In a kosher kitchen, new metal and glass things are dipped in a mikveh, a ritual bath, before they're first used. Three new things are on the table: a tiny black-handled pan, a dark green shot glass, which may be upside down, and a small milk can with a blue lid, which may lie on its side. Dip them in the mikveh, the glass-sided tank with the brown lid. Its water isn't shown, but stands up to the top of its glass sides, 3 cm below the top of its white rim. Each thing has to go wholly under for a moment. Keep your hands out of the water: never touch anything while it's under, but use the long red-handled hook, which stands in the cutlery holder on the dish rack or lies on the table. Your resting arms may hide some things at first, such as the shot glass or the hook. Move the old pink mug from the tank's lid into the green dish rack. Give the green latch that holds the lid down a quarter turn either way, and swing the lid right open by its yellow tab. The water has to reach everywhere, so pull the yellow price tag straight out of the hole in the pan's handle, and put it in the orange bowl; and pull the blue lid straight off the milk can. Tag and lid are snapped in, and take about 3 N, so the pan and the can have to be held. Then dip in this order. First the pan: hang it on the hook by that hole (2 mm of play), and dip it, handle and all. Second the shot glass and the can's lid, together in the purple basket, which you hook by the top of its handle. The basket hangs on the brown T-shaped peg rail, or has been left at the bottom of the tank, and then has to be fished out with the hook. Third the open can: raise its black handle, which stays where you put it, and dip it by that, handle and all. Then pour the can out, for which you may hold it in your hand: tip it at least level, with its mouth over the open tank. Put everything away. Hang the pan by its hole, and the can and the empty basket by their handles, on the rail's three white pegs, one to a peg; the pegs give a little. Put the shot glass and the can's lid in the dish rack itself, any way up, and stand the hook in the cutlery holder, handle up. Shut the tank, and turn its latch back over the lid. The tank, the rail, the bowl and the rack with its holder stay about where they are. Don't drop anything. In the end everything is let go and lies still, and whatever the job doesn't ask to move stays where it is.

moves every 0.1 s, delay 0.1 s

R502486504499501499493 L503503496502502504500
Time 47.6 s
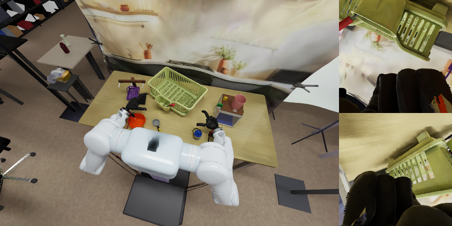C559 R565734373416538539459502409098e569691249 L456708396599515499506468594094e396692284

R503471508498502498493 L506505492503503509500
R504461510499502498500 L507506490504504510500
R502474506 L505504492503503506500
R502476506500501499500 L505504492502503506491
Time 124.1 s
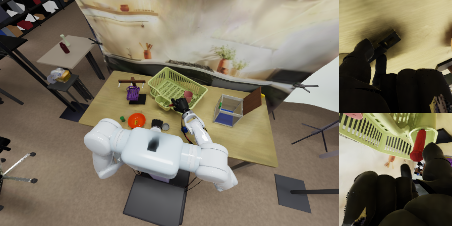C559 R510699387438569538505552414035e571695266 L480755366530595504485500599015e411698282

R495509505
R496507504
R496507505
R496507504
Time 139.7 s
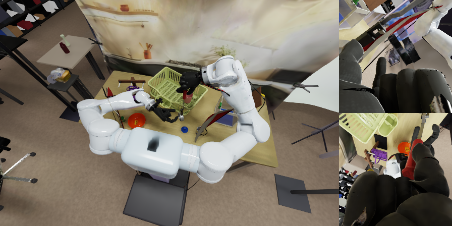C559 R521641365484595474587501451015e598645312 L510688361587538530533501405036e387659349

L493498497
L493498497
L495499498
L498500499
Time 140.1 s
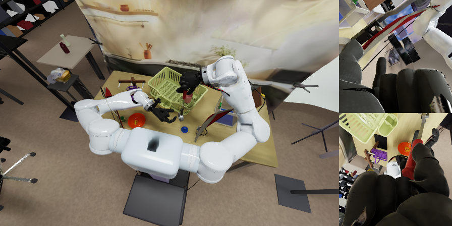C559 R521641365484595474587501451015e598645312 L508687360587538531533501405036e385658347

hold
hold
R503500500 L492500507495494499500
R505499500500501500490 L484500514490487498500
R512498500500504500490 L480501516489484499500
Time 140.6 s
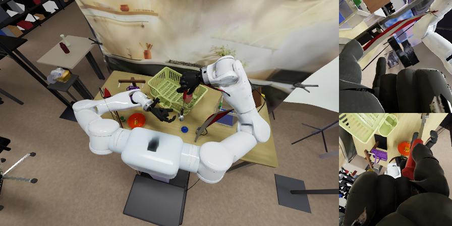C559 R521641365485595474587501451015e599645311 L506687362586538534538496408036e383657346

R517497500500506500490 L480501515489484499500
R526495500500509500490 L481501515489484499500
R532494500500511501490 L481501514489485499500
R522496500500507501490 L488501508494491499500
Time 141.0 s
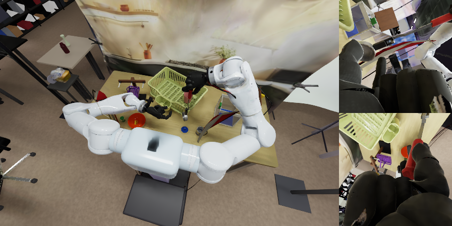C559 R530639366482595476582501442015e602644306 L498686369577543547559481421036e376653338

R521496500500507500490 L490501507495492499500
R529495500500510500490 L489500509493490499500
R532494500500511500490 L487501509493490500500
R532494500500510500490 L488501509493491499500
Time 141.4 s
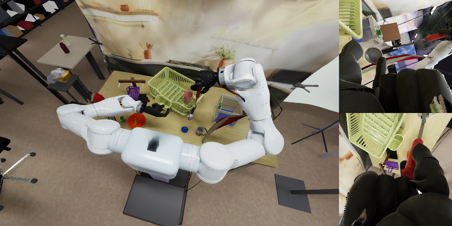C559 R541638366479595478574501433015e606642297 L494686373571546553569473432036e372650334

R535493500500511501490 L488501509493490499500
R537493501500512501490 L488501509493490499500
R523496501500508500490 L492502504495494500500
R522496500500508500490 L492503505495494500496
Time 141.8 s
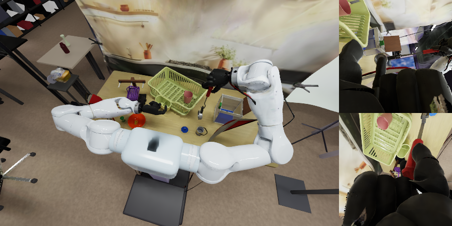C559 R554635366476595482563501422015e609640288 L489686377564550558576466445036e369647331

R530495500500510500490 L489502508493491499500
R537493501500512500490 L487502509493490500500
R523495501500508501490 L492502505495494500500
R523496501500508501490 L492502505495494500500
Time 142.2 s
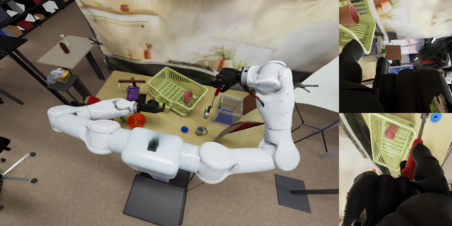C559 R565633366474595485553501415015e610638282 L485686381558554561582461457036e368644329

R531495502500510500490 L489502508493491499500
R537493502500513500490 L487502509493489499500
R522496501500508500490 L492502504496494500500
R523497502500508500490 L492501504495494500500
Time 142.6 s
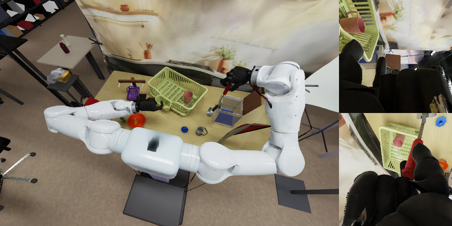C559 R578631366472595489540501408015e611636278 L481686384551559563586457471036e366641326

R531496504500511500490 L489501509493491499500
R535494504500512501490 L488502509492490499500
R534495507500512501490 L487502509492489499500
R535496510500514500490 L487501510492489499500
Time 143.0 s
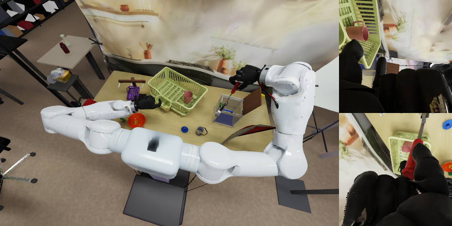C559 R589630368470595493527501404015e611635276 L477685388544564564588454486036e365639325

R530497510500512500490 L488502509493490500500
R528499513500511501490 L488501509493490500500
R529500518500513501490 L487500510492489499500
R525500517500512501490 L488499510493490499500
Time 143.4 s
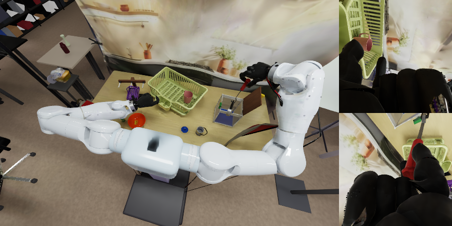C559 R604629374469595499506501400015e611636279 L471686393533571562587452509036e364636323

R522503519501511500490 L488499510493490499500
R523506523500512500490 L486499512493488499500
R518506520500509501490 L488498510494490499500
R516509521500509501490 L488498511493490499495
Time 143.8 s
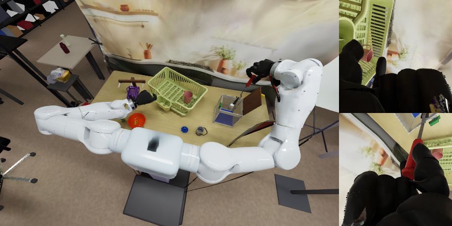C559 R612631381470595504491502400015e610637285 L466686397526577559584452525036e364635322

R518513524500511501490 L485498514491487499495
R510512517500506501490 L490497510495491499500
R507517512500504501490 L489497510495491499500
R510525514500506500490 L484499514490486498500
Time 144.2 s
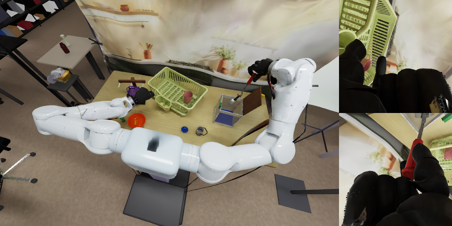C559 R619636390470595509479503402015e609639289 L460686402517583553577455545031e364634321

R507535512499505500490 L482497517490484498500
R503537507499503501490 L483496517491485499500
R501523502 L492497509495492499500
R501524500 L492496510495492499500
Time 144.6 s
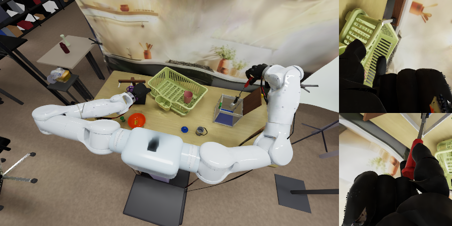C559 R621648393470595509474501403015e609642287 L454685408509589544566461565031e364634322

R500530501 L486499513491487498500
R501527499 L491496511495491499500
R500527498 L491497511495491499500
R500531499 L486498514492487498500
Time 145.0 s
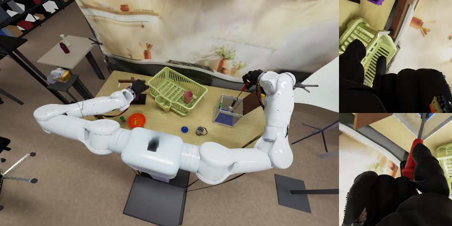C559 R621658394470595511474503404015e609644284 L449686412505594535554468578031e365635324

R500526498 L489496512495491499500
R499526499 L489496513494491499500
R500530500 L484499516490486499500
R500535498 L482496519491484498495
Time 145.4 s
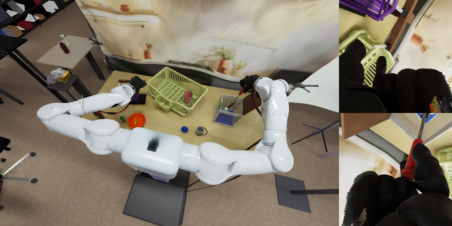C559 R621668394470595511474503404015e609646280 L444686416501597525541476588031e366638327

R500531498 L483496518491485498495e509517514
R499517499 L490497512495491499500e506514508
R499511499 L492499510495492498500
R500508500 L489501510493490499500
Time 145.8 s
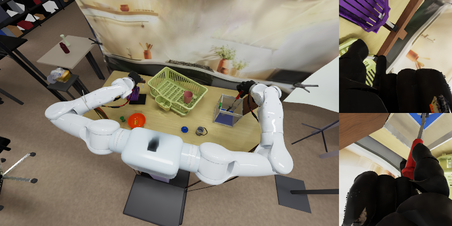C559 R621678393470595510474502404015e609647278 L438685422499599515524486596026e369643332

R501509499 L489497512494490499500
R501505499 L494497508497495499500
R501503500e499505501 L495498506498496499500
Re499505501 L494499506497495499500
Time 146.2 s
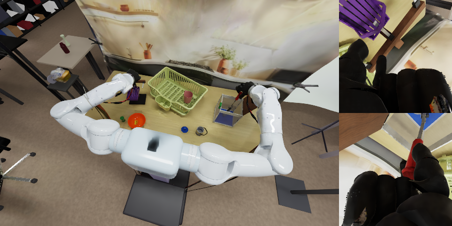C559 R621680393471595510474502404015e609648278 L434685426499600507512494599026e371645336

R499502500 L494499506497495499500
L494499506497495499500
R501501500 L495499506497495500500
R501501500 L495499506497495500500
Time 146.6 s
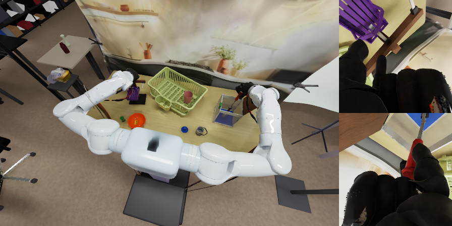C559 R621681393470595509474501403015e609649278 L432685428500600502505498600026e373646338

L496499505498496499500
L498499503
hold
hold
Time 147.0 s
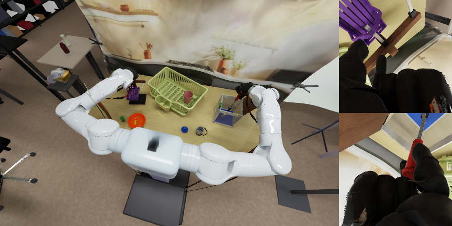C559 R621681393470595510474501403015e609649278 L431685429500600500502500600026e374647339

hold
hold
hold
hold
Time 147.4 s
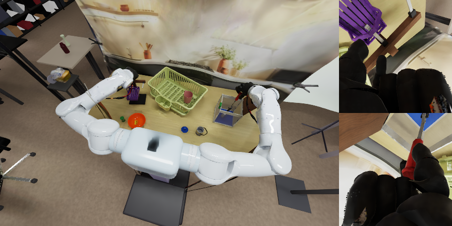C559 R621681393470595510474502403015e609649278 L431685429500600500502500600026e374647339

hold
hold
hold
hold
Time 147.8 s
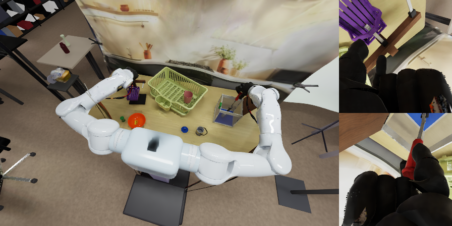C559 R621681393470595510474502403015e609649278 L431684429501600500501500600026e374647339

hold
hold
hold
L500512500
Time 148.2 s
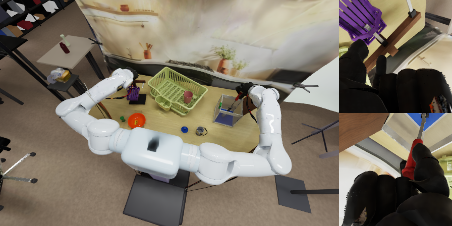C559 R621681393470595510474502404015e609649278 L431684429501600500501500600026e374647339

L500522499500501501500
L500525497
L500521498
L500518499
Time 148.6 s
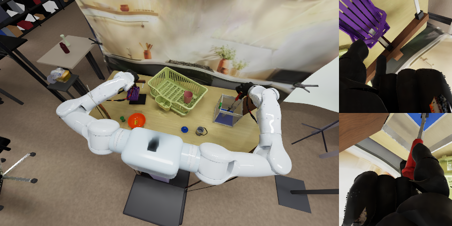C559 R621681393470595510474502404015e609649278 L431691429500600501502499600026e374649339

L500517498
L500514498
L500510499
L500508499
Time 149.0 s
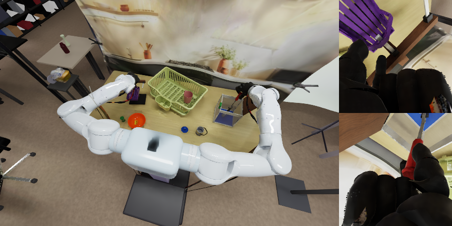C559 R621681393470595510474502404015e609649278 L431696429500600500502500600026e374650339

L500509499
L499510499
L499510499
L500508499
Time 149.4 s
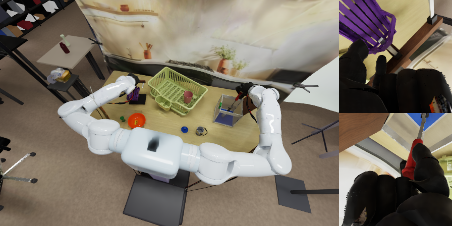C559 R621681393470595510474502404015e609649278 L431698429500600500502500600026e375650338

L500505498499501500475
L500503499499501500475
L499502499
L499502499
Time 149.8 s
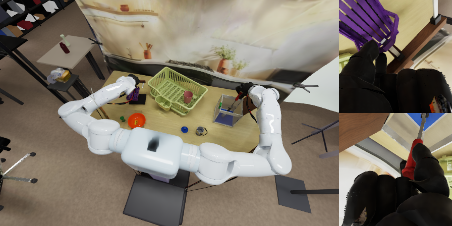C559 R621681393470595510474502404015e609649278 L432699429500600500503500600006e375651338

L499502499
L499502499
L499502499
L500502499
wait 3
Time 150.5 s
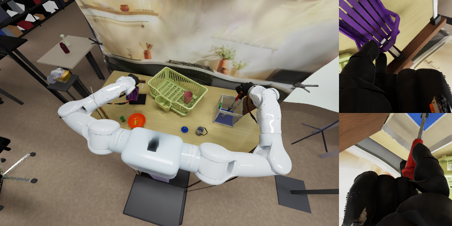C559 R621681393470595510474502404015e609649278 L431700429500600500503500600006e375650338

hold
hold
hold
hold
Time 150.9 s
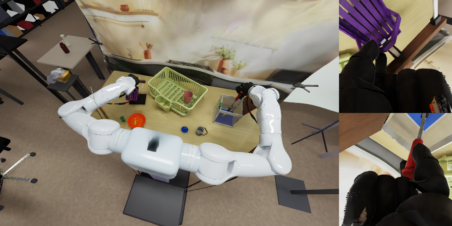C559 R621681393470595510474502404015e609649278 L431700429500600500503500600005e375650338

hold
hold
hold
hold
L500495500
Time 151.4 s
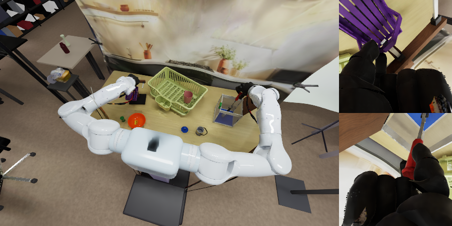C559 R621681393470595510474502404015e609649278 L431700429500600500503500600005e375650338

L500490500
L500485500
L500482500
L500484492
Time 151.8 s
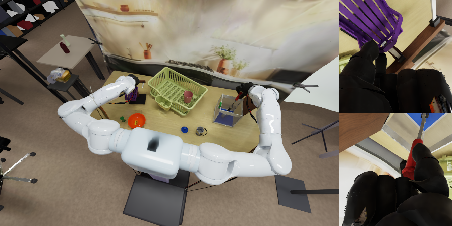C559 R621681393470595510474502404015e609649278 L431698427500600497503503600005e374649337

L500489483
L500493478
L500494477
L503494478502503500498
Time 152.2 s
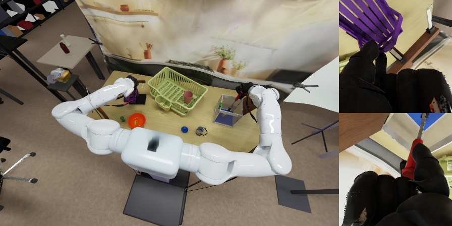C559 R621681393470595510474502404015e609649278 L431696420500600498503502600005e371646334

L505495479502505500498
L512499479501509499498
L517503479501513500498
L520505478501516500498
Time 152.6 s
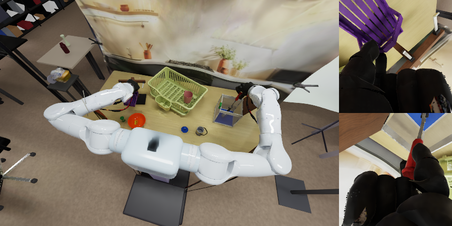C559 R621681393470595510474502404015e609649278 L434697410500600499513501599005e367642329

L521505479501517500498
L520505479501516500498
L520505480501516500498
L521505480501516500498
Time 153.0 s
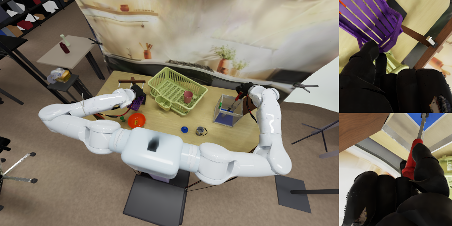C559 R621681393470595510474502404015e609649278 L444701400499600499539501592005e365638326

L521505480501516499498
L521505479501517499498
L520505480501517500498
L521505480501516500498
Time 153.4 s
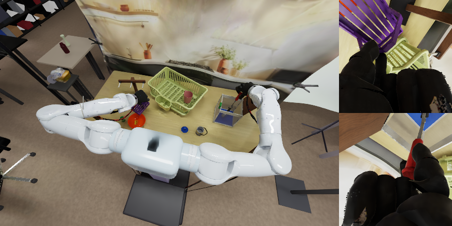C559 R621681393470595510474502404015e609649278 L451704392500600499558501582005e365637324

L521505480501516499498
L523505479500517499498
L522505480500516500498
L523505480501516499498
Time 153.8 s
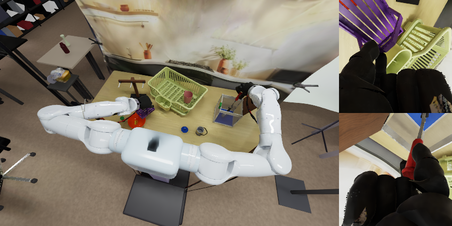C559 R621681393470595510474502404015e609649278 L460707383499600499575502566005e365638324

L523505480501517499498
L522505480501517499498
L522505481501516499498
L521506483500515499498
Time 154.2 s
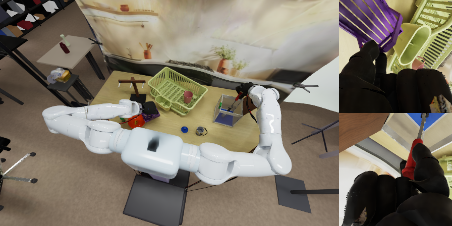C559 R621681393470595510474502404015e609649278 L470711373499600500591501542005e367643327

L521505485500515499498
L520505489501514499498e507521505
L520505491501513499498e508522505
L523507493501515499498
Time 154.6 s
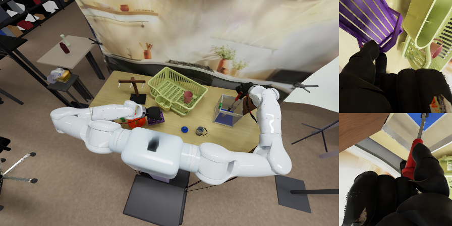C559 R621681393470595510474502404015e609649278 L477714367499600499597502524005e370650330

L526508494501517499498
L529511500501518499500
L530514505501519499500
L529515512501517499500
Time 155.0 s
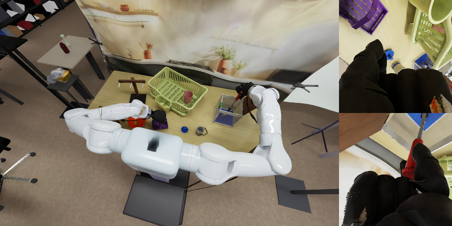C559 R621681393470595510474502404015e609649278 L489721364499600499600501494000e377660335

L500500500500500500500
L500500500500500500500
L505502500501505500500
L506499505
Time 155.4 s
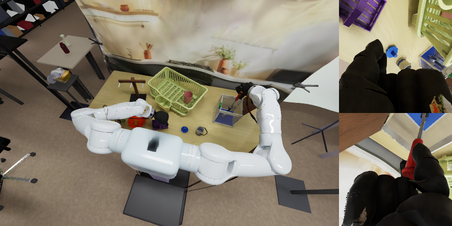C559 R621681393470595510474502404015e609649278 L491724364498600498599502488000e381664338

L501496504
L501496504
L501496504
L501496503
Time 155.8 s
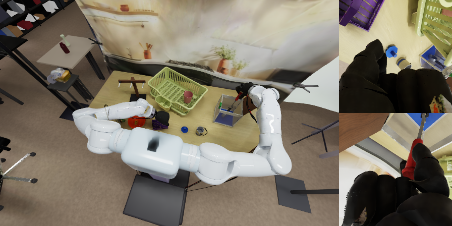C559 R621681393470595510474502404015e609649278 L491724364498600499599502488000e382665339

L501497502
L501498502
L500498502
L500499501
